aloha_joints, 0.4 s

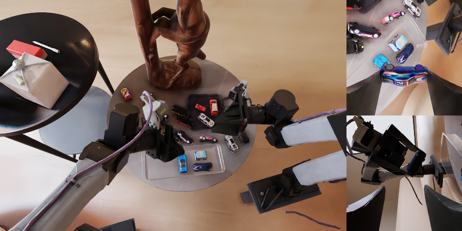R joints 4 89 13 71 -68 92, 224 -121 157, 30 95 -3, -11 0 -99, 57. L joints -36 78 44 -9 39 -16, 196 23 137, 9 -85 -52, -65 -45 61, 63. Camera 20 75 738, 42 -11 -90, -27 -96 0
[-0.637, 1.356, 0.777, -0.159, 0.673, -0.281, 0.73, 0.078, 1.546, 0.230, 1.236, -1.182, 1.600, 0.65]

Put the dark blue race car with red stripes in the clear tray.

[-0.755, 1.530, 1.161, -0.836, 0.272, -0.519, 0.25, 0.068, 1.536, 0.209, 1.230, -1.192, 1.595, 0.66]
